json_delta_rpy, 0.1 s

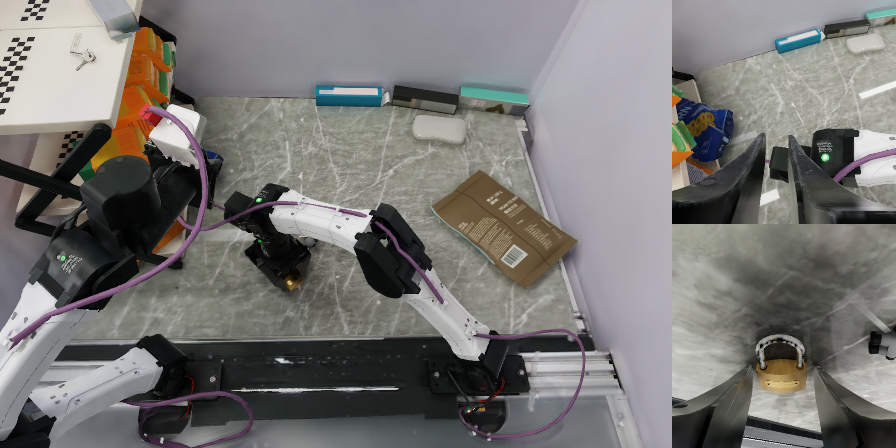R 219 75 14, -1 -4 -100, 66 -75 2, 51. L 239 179 398, 92 -36 -14, -36 -93 -4, 18. Camera -202 26 943, 51 -5 -86, -3 -100 4

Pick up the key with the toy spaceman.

{"right": {"position": {"x": 2.4, "y": -0.9, "z": 4.8}, "rotation": {"roll": 0.1, "pitch": -1.8, "yaw": -3.3}, "grip": 0.59}, "left": {"position": {"x": -12.9, "y": -7.8, "z": -21.2}, "rotation": {"roll": 0.7, "pitch": -0.4, "yaw": -4.1}, "grip": 0.19}}
